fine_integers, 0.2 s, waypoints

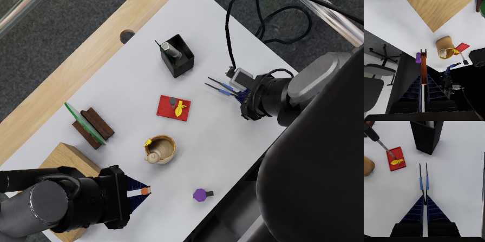R 217 -209 43, 52 13 -85, 25 -97 0, 10. L 222 133 178, -33 -43 -84, 78 -62 0, 15. Camera 176 60 995, 11 -12 -99, -74 -68 0
21716,-20910,4288,-29288,-3730,-8451,986,22202,13327,17817,25159,12142,-7403,1503

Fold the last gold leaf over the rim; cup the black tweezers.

22148,-17561,4177,-28687,-5548,-8158,680,22192,13326,17813,25142,12161,-7403,0
